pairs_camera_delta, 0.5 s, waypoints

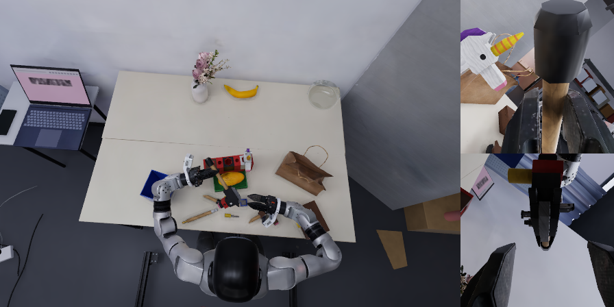R 76 177 940, -97 -23 1, -9 31 -95, 51. L -52 61 910, 96 -26 -10, -1 31 -95, 14. Camera 1124, 1 -35 -93

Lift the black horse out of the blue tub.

R: position x=-1 y=+1 z=+0 rotation rx=+0.5 ry=+0.3 rz=-1.1 grip=+1 | L: position x=+5 y=-2 z=-3 rotation rx=+0.2 ry=+1.6 rz=+0.7 grip=-14
